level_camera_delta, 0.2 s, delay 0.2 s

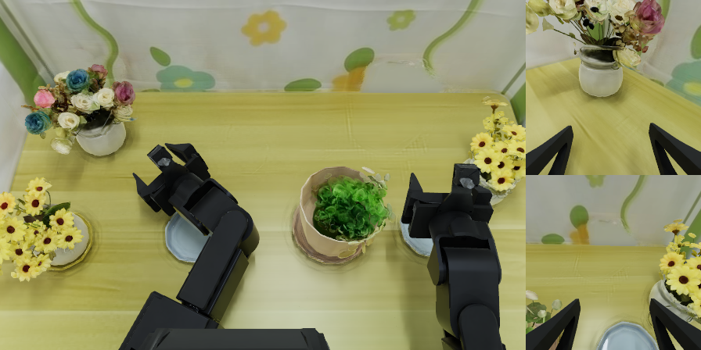R 270 610 314, 8 35 93, 100 -7 -6, 68. L -197 696 395, -69 26 67, 67 -10 73, 75. Camera 757, 0 88 47, 100 0 0

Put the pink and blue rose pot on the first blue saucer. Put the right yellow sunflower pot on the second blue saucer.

R540529490513512502512 L484500520504491510510
